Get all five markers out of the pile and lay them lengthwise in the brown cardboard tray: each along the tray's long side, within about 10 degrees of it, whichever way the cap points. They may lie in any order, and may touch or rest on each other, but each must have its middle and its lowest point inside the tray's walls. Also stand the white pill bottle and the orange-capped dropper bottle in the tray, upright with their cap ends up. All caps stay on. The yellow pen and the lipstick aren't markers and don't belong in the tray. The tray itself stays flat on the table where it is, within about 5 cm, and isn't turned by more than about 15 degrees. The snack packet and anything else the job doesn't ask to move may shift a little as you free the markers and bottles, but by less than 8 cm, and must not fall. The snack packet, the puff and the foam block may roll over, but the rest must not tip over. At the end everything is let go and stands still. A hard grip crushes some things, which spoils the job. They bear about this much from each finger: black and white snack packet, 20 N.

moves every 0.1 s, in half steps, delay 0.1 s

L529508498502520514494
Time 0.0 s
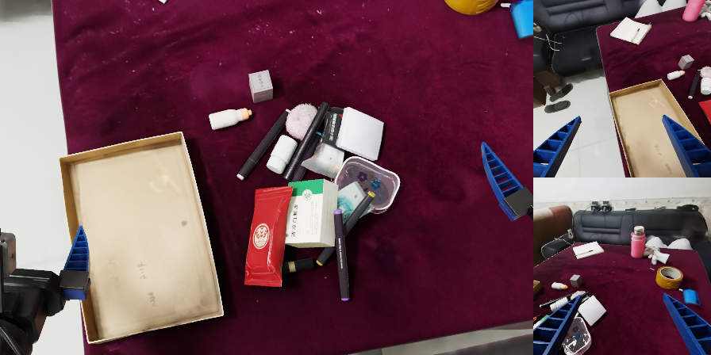C576 R582693315453524585588503548102e599681191 L430697283504557582600503494102e455689176

L557518497502540527494
L578528492501550533487e472466447
L582528492502554537487e463462450
L589534487500558538487
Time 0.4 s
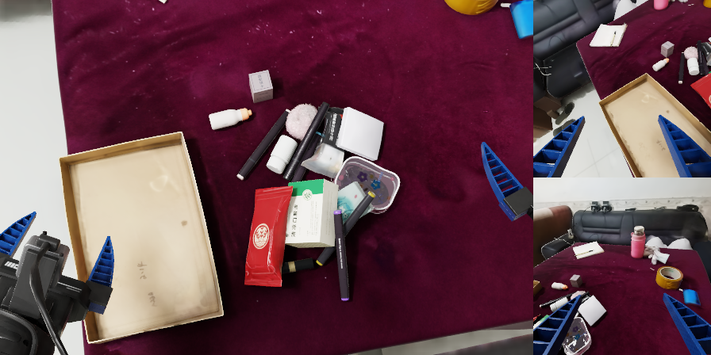C576 R582693315453524585588503548102e599681191 L442700282515557581591523466089e453686170

L588530491502558539487
L586528491504556537487
L586528491504556537487
L586528491502556539487
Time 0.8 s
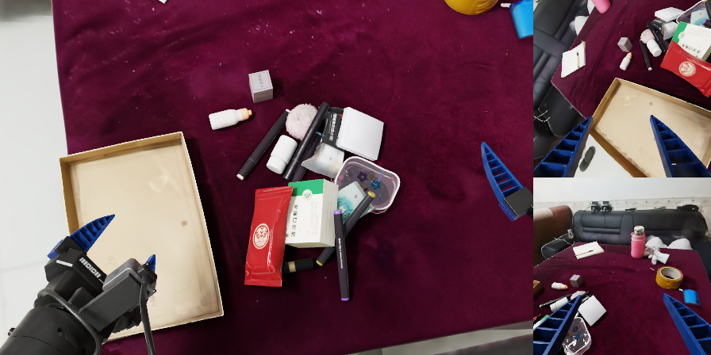C576 R582693315453524585588503548102e599681191 L459706280530562573559547435069e446682168

L588526493502558539487
L588526493504558539487
L588524493504558539487
L588524491504558539487e450500577
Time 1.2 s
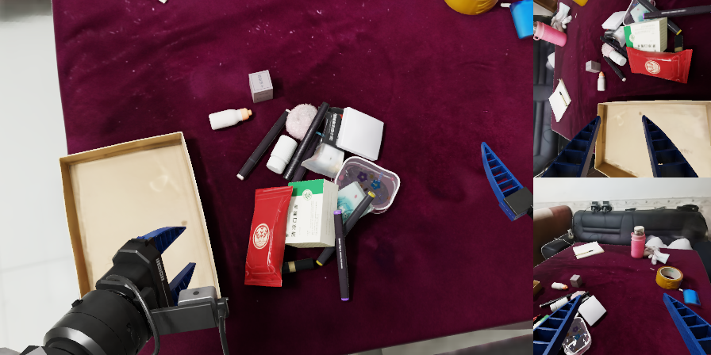C576 R582693315453524585588503548102e599681191 L476713279538571559512560421050e439682176

L588524493504560539487e451498594
L586526491504560539487
L586524495504558539491
L586524495504558539500e493498637
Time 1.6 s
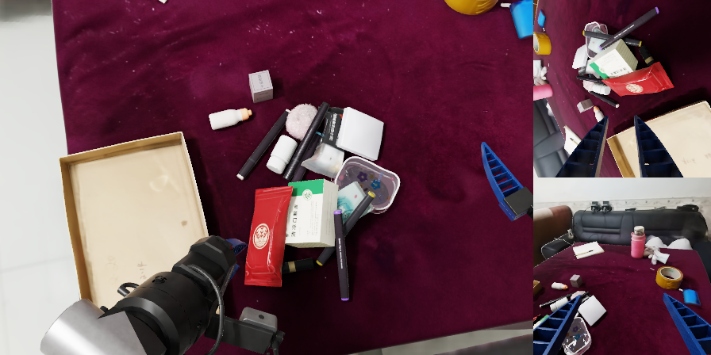C576 R582693315453524585588503548102e599681191 L494718277538581545462558428031e432683196

L588524495504560539500e504488646
L582526494506560541500
L586524495506560539500
L582524496506560541500e544412689
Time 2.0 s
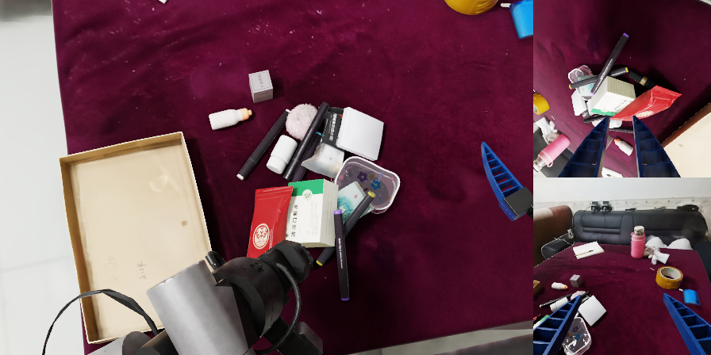C576 R582693315453524585588503548102e599681191 L511724275530590532422543454029e436680225

L577524498506560543500e579406672
L564520502507550535500
L552516502506540527500
L526510500502522516500e547468540
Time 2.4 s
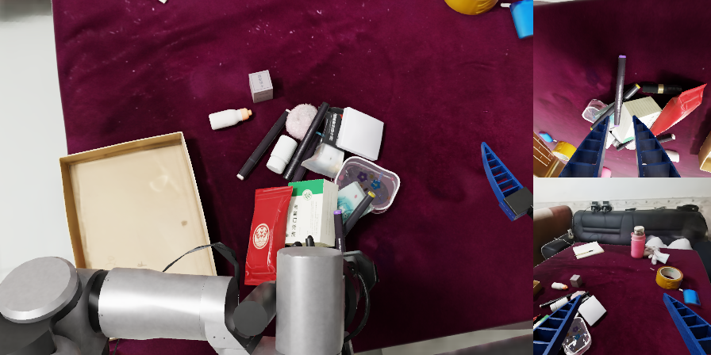C576 R582693315453524585588503548102e599681191 L528729274516595525402518492028e449666254

L508502503501506506500e515480519
hold
hold
hold
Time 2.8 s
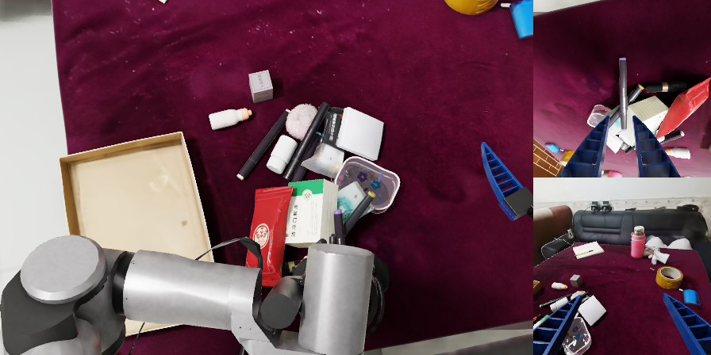C576 R582693315453524585588503548102e599681191 L529729275514596525401516495028e454663258

hold
L503528509
L505554519
L503570519e510500503
L507572517e515496506
L504556517
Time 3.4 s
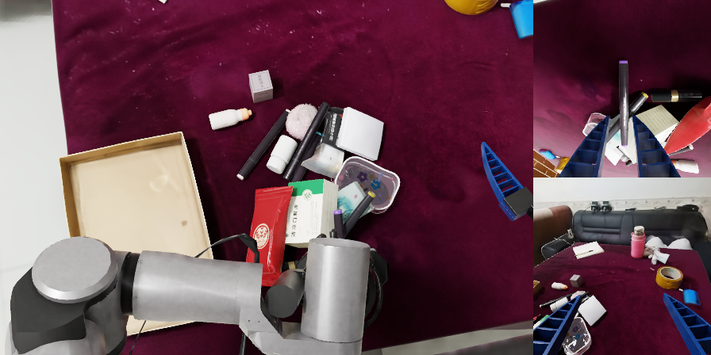C576 R582693315453524585588503548102e599681191 L530740278514596525401516494028e455664258

L502542510
L503532507
L502526502
L502514500e505490509
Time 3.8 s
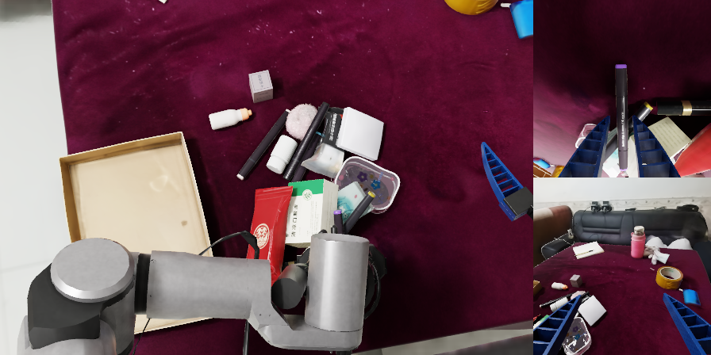C576 R582693315453524585588503548102e599681191 L531748281514596526401516495028e458665258

L500508500e504484511
L499502504502502500494
L498502500500502500494
L498500500500500500487
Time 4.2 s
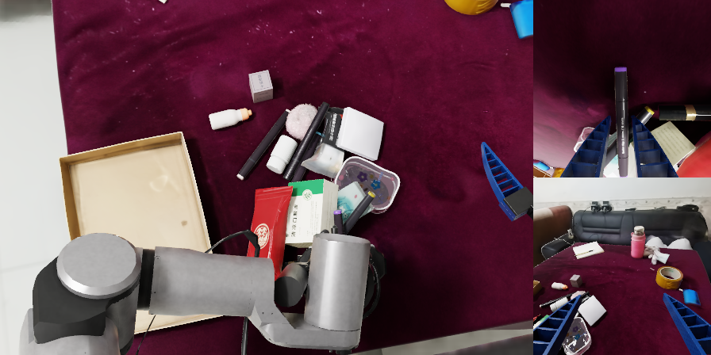C576 R582693315453524585588503548102e599681191 L531750281514596525401516495024e459664259

L498500502500500500487
L498500502500500500490
L498500500500500500492
L498500500500500500495
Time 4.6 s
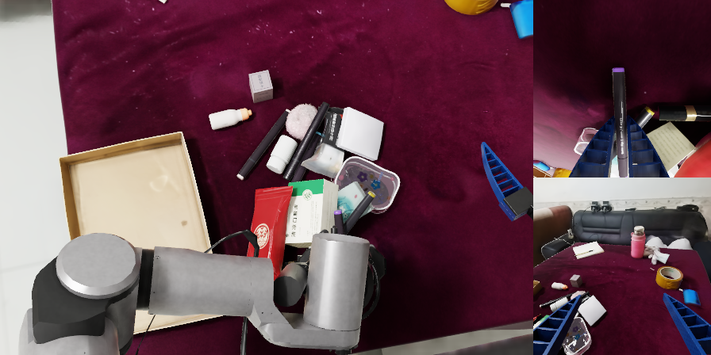C576 R582693315453524585588503548102e599681191 L531750281514596525401516495014e459664259

L500500500500500500495
L500478500500500500504
L500456500
L503424505
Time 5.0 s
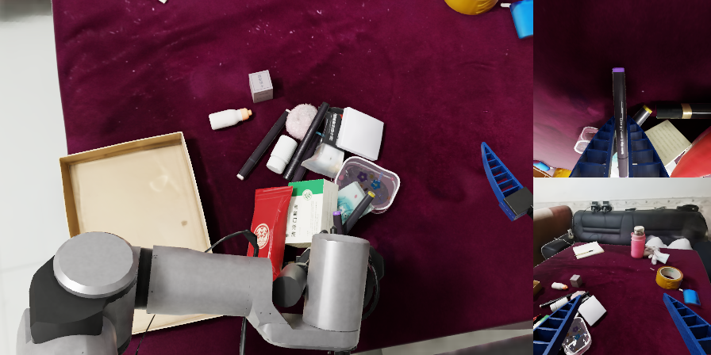C576 R582693315453524585588503548102e599681191 L531747280514596525401515495014e458662259

L503404505
L505416507e499434532
L503438505e504434529
L499468504
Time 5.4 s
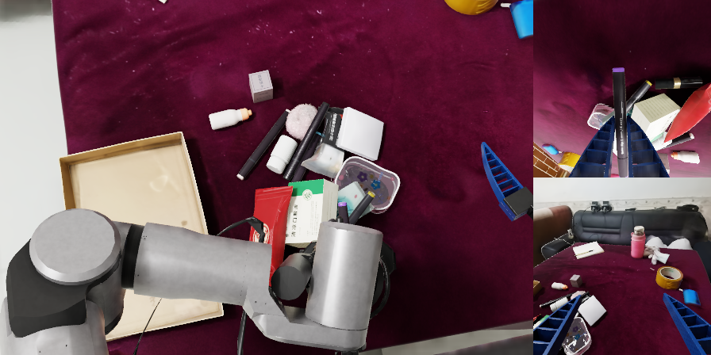C576 R582693315453524585588503548102e599681191 L531731280514596525401516495014e457653264

L500490502
hold
hold
L468504495496498501500
L434508494491496503500
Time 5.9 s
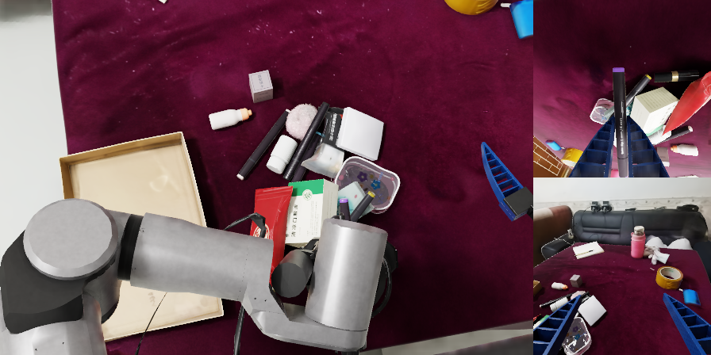C576 R582693315453524585588503548102e599681191 L529729280514596524401516495014e453648264

L396514490485494504500
L377516485483494504500e402464469
L366518488483492504500e399462458
L366516488483492505500
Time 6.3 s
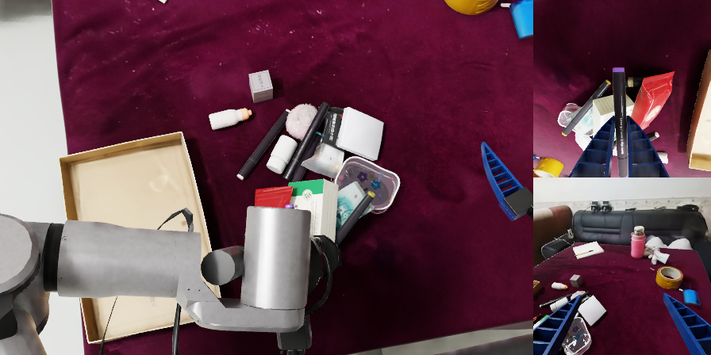C576 R582693315453524585588503548102e599681191 L509731279511598515401513490014e439644260

L367518486481492505500
L367518486481492503500
L364518487481490505500
L364518487481490505500e443490437
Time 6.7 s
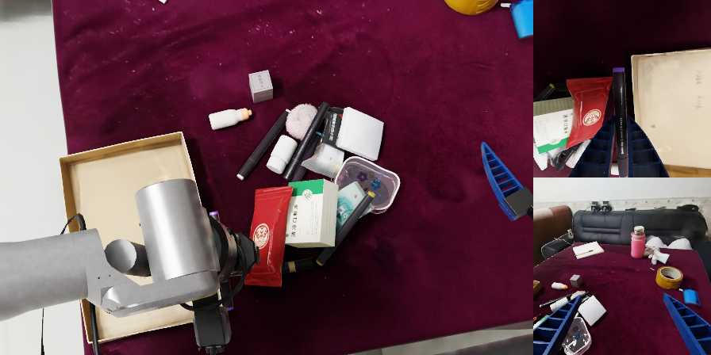C576 R582693315453524585588503548102e599681191 L482734276508600503401508485014e422637248

L366516488483490504500e453496438
L367516486483488504500
L374524489483490505500
L382532492483490504500
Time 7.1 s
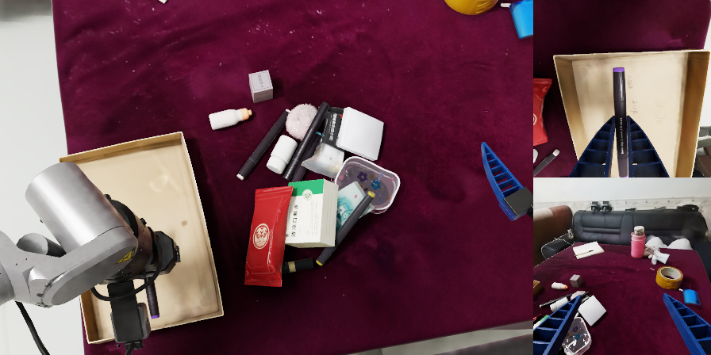C576 R582693315453524585588503548102e599681191 L454738273505599490402503480014e414636238

L429552491490494502500
L473568494495496503500
L503556492e512546502
L499536496e505532495
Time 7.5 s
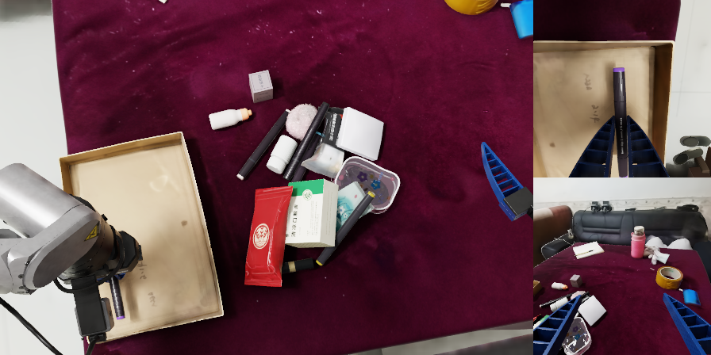C576 R582693315453524585588503548102e599681191 L442748272503599484403500476014e413639237

L500518500500498498514
L502508500502500498510
L502504500500500500505
hold
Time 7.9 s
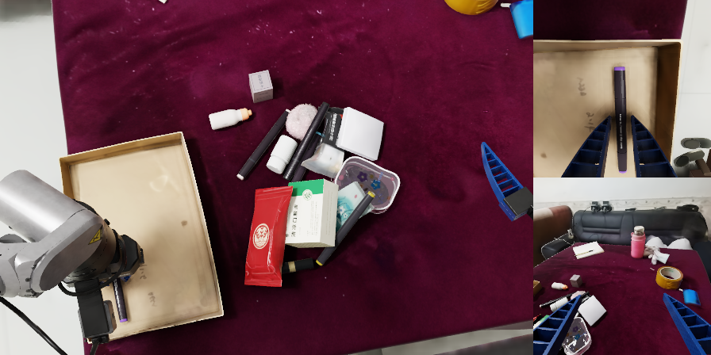C576 R582693315453524585588503548102e599681191 L442751272504599484403500476024e414643236

hold
hold
hold
L500472500
L500444500
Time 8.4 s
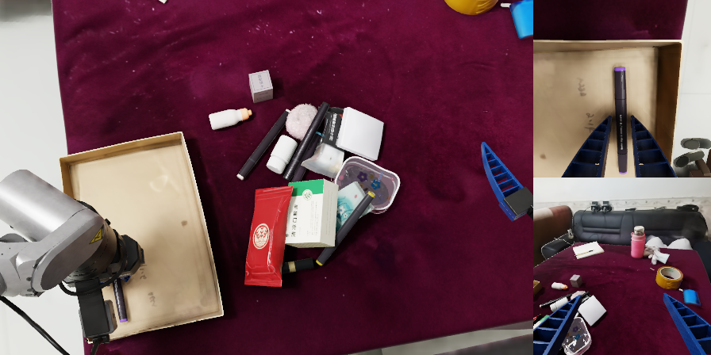C576 R582693315453524585588503548102e599681191 L442751271504599483403500476024e414643236

L530430513508508499500
L560430517514518498500
L598452523519528497500
L615472526521534497500
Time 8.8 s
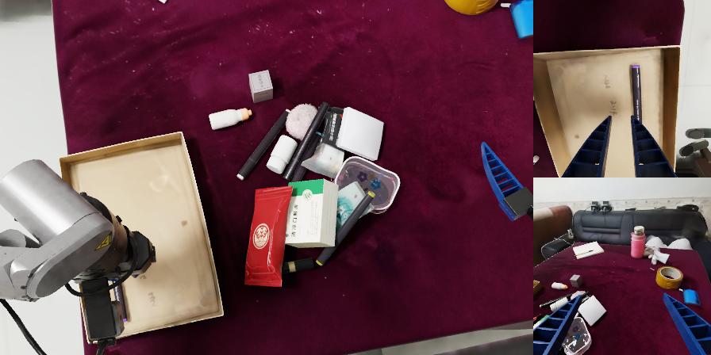C576 R582693315453524585588503548102e599681191 L450738273503599489401501483024e413637236

L630482522521538495500e532532539
L626482521523536497500e538536540
L630482520523534495500
L628482522521536495500
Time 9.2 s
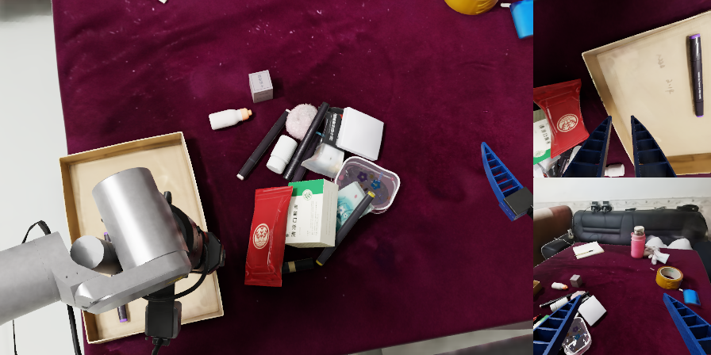C576 R582693315453524585588503548102e599681191 L476734279504600505400504509024e420642245

L628482524523536497500
L626482521523536497500
L627482519521536497500
L624482521520534499500
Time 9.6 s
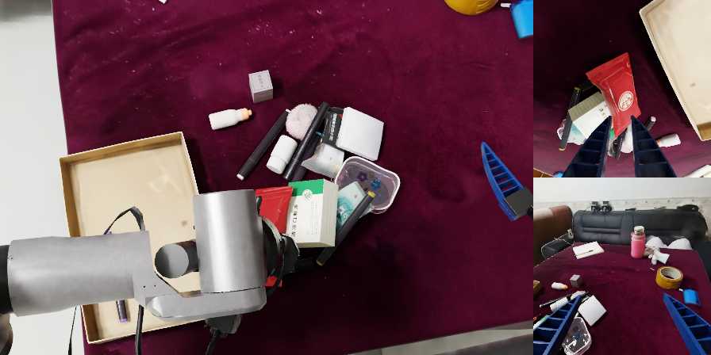C576 R582693315453524585588503548102e599681191 L502730284509598519406502534024e433646255

L622482521522534499500
L618484520523534497500
L589490516516526498500e566488528
L563492510510518500500e549480522
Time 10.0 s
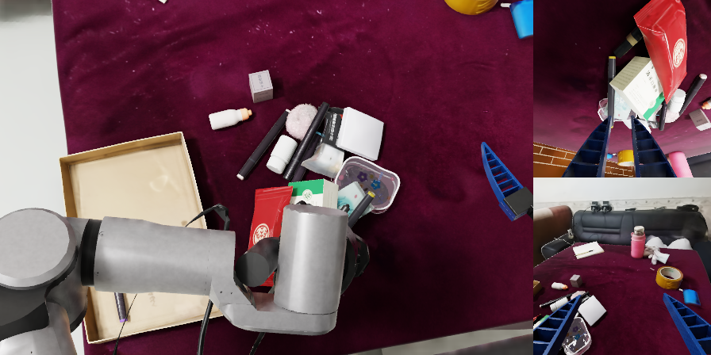C576 R582693315453524585588503548102e599681191 L526727288517594531416497555024e449649263

L527496508506508501500
L508498501
L498502500
L500500500
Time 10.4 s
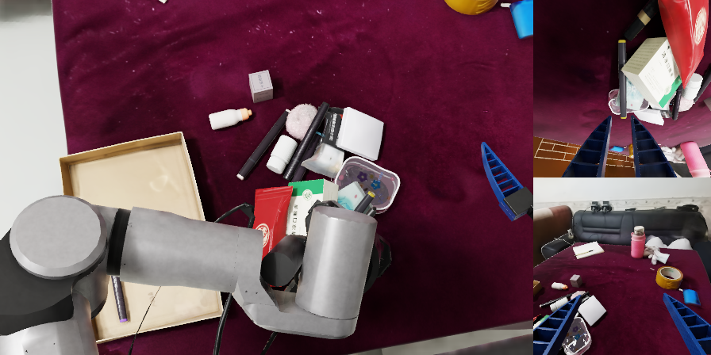C576 R582693315453524585588503548102e599681191 L532726289519592533419495559024e455647266

hold
L504526511
L511552522500502500500
L513568522
L513568520
L510556514
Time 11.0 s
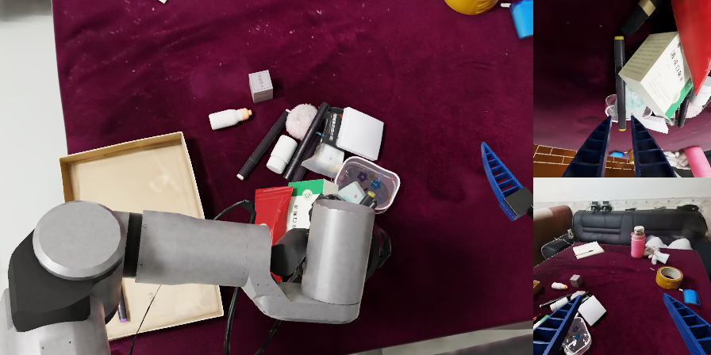C576 R582693315453524585588503548102e599681191 L534736293519592533420495560024e458651265

L508544511
L507532509
L505524505
L504514503
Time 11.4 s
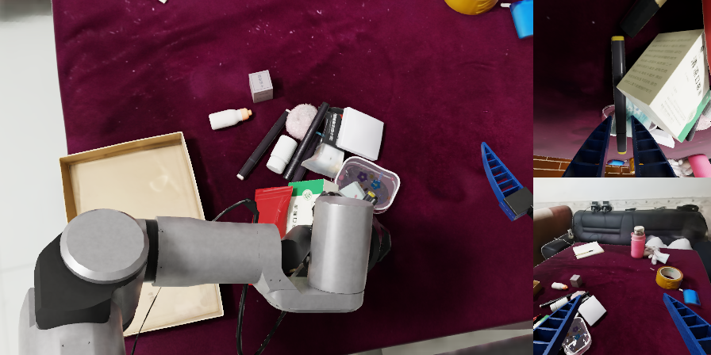C576 R582693315453524585588503548102e599681191 L536744296519592533420495559024e462655264

L502508500
L500504498500502500494
L500502498500502500494
L502502498500500500488
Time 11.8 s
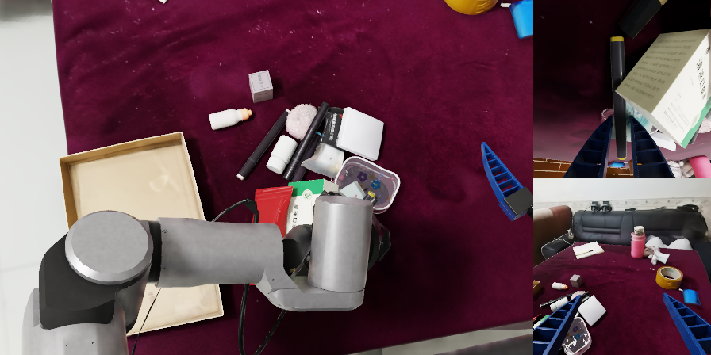C576 R582693315453524585588503548102e599681191 L536745296519592533420495560020e462656264

L502502498500500500490
L500502498498500500492
L498500500498500500495
L500500500500500500495
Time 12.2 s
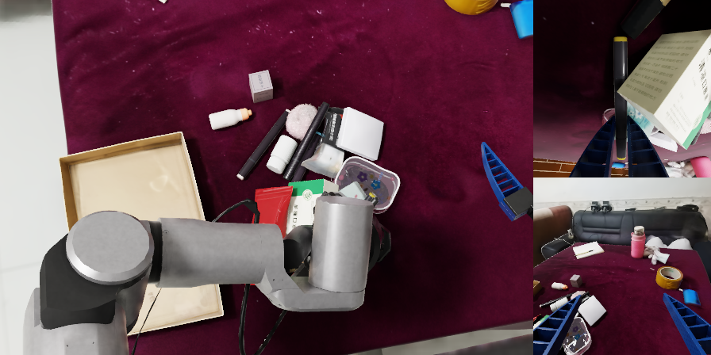C576 R582693315453524585588503548102e599681191 L536745296519593533420495560014e463656264

L516488498500500500504
L531478497
L533444499
L520420501
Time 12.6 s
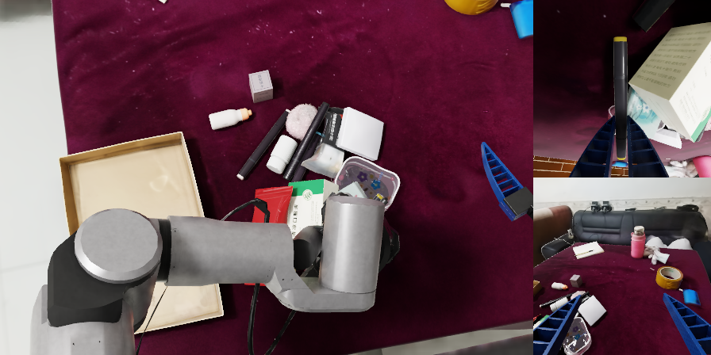C576 R582693315453524585588503548102e599681191 L539742295519593532420495560014e465655264

L512422504
L505438505
L501468504
L501488504
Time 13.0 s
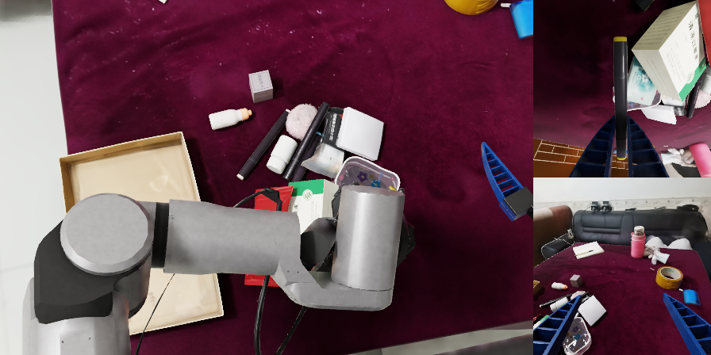C576 R582693315453524585588503548102e599681191 L541730295519593532420495560014e464649267

hold
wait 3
L466496495496492499500
L435494490492482501500
L395496486485472504500
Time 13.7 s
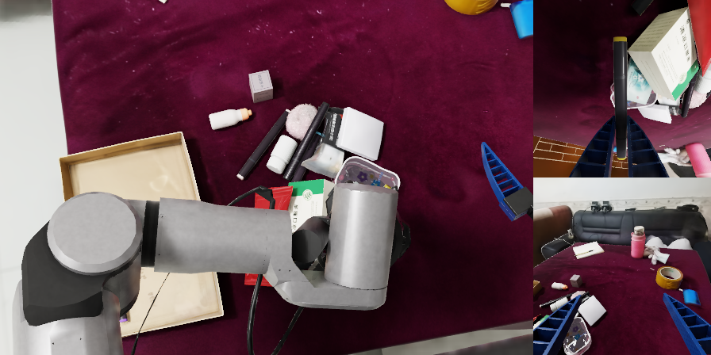C576 R582693315453524585588503548102e599681191 L534728295516594531416497555014e458647266

L378496479480468501500
L365496481480464501500
L365498481479464503500
L368498480479466503500
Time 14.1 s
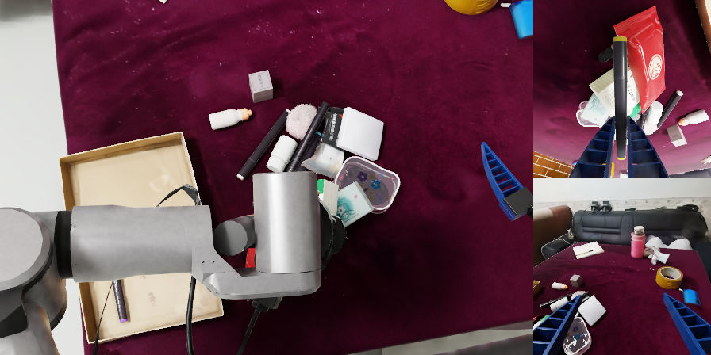C576 R582693315453524585588503548102e599681191 L508727290509598520406502533014e440644260

L368500480481464503500
L368502480481464503500
L368504480480464501500e430468445
L369512482482464501500
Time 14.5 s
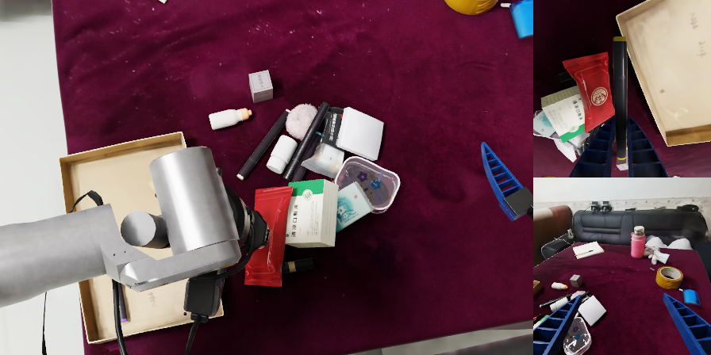C576 R582693315453524585588503548102e599681191 L484727286504600508401503511014e426639251

L365520481481464503500
L368528476479466503500
L370532480479464503500
L405556485486474502500
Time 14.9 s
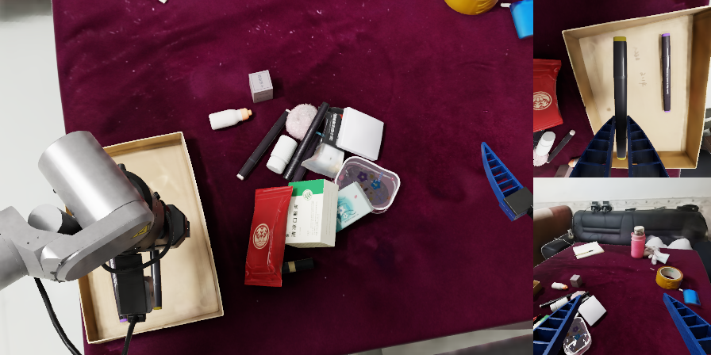C576 R582693315453524585588503548102e599681191 L457731283502600495401502486014e416636242

L441578489492484501500
L477584488494494501500
L493580493
L503556494e512544498
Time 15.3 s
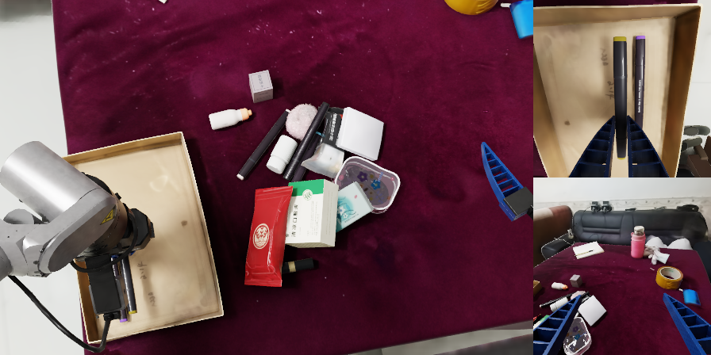C576 R582693315453524585588503548102e599681191 L447745282502600490403500476014e416642240

L499536494e505532493
L500518498500498498514
L502508500500498498510
L500504500500500500505
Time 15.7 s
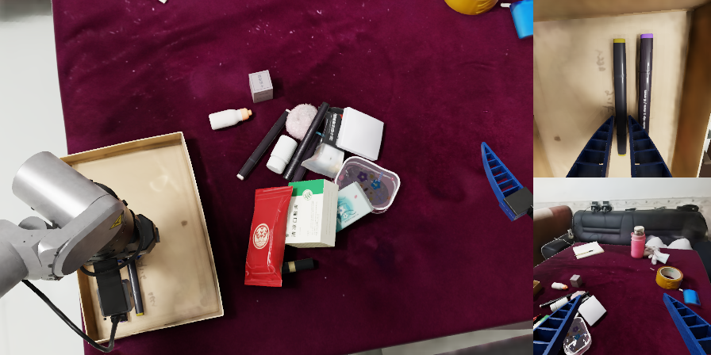C576 R582693315453524585588503548102e599681191 L447752281502599490403500476024e418647240

hold
hold
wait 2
L500474498
L498446498
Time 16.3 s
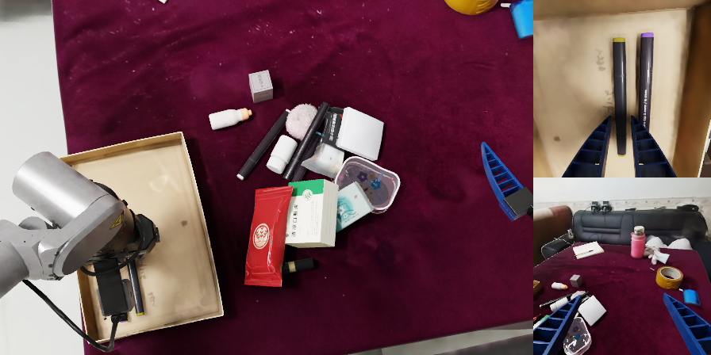C576 R582693315453524585588503548102e599681191 L447751280502599489403500476023e417646240

L519430523504510499500
L540428541509520497500
L571452565513534494500
L589478580515544494500
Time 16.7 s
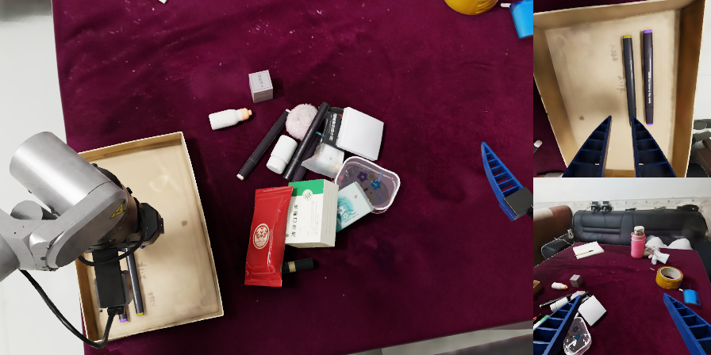C576 R582693315453524585588503548102e599681191 L452739286503600493401502487023e418642242

L598490584517546495500
L596490584517546495500
L596490586515546492500
L596490586515544492500e570524545
